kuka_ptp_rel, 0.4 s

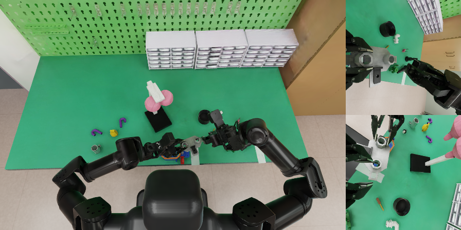R joints -44 -62 39 -120 -124 69 -45, 400 -173 258, 35 37 -86, 54 -83 -13, 41. L joints -37 46 -62 -127 56 39 2, 376 -58 209, 32 -81 -49, -93 -37 2, 28. Camera 28 -7 1248, 45 0 -89, 0 -100 0

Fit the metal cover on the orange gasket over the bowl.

R: PTP_REL {A1 1.04, A2 -1.10, A3 -0.51, A4 -2.94, A5 15.47, A6 2.18, A7 18.31}
R: GRIP(42.3)
L: PTP_REL {A1 3.70, A2 4.58, A3 -2.80, A4 9.74, A5 -10.20, A6 -18.34, A7 -17.55}
L: GRIP(14.7)
